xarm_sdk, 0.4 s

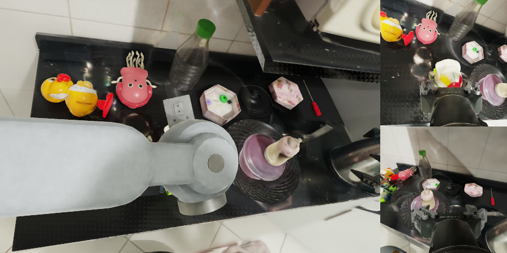R 299 -465 246, 76 29 -58, 36 -93 1, 102. L 389 4 178, 44 -27 -86, 7 -94 34, 76. Camera 175 190 690, 43 -35 -83, -16 -94 31
right.set_servo_cartesian([298.8, -465.4, 245.8, 179.3, -54.3, 21.7])
right.set_gripper_position(850)
left.set_servo_cartesian([389.2, 3.7, 178.0, 158.6, -23.0, 13.0])
left.set_gripper_position(636)

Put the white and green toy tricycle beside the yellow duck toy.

left.set_servo_cartesian([390.6, 2.2, 186.9, 158.1, -23.5, 13.0])
left.set_gripper_position(458)
